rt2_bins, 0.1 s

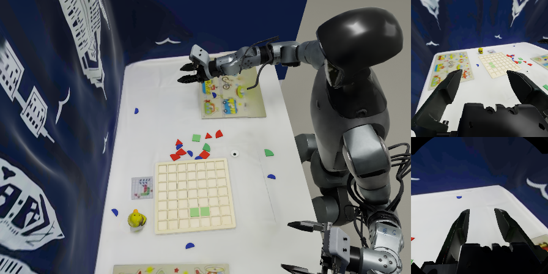R 393 -296 103, 91 -16 -37, -18 -98 -1, 45. L 154 290 183, 91 -32 -24, -33 -94 2, 82. Camera 334 471 854, -1 -56 -83, -100 3 0

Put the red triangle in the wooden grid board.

0 128 128 128 128 128 128 111 128 128 128 128 128 128 0
